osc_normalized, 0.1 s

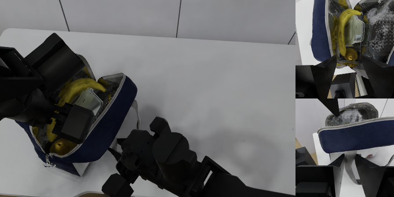R 206 34 145, 48 80 -35, 86 -52 0, 17. L 237 162 215, 40 10 -91, -24 -95 -21, 49. Camera -32 -49 673, 57 3 -82, 6 -100 0

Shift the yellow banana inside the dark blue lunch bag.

[0.000, -0.001, -0.002, 0.000, 0.000, 0.000, 1.00, 0.003, 0.001, 0.002, 0.000, -0.002, 0.004, -0.16]
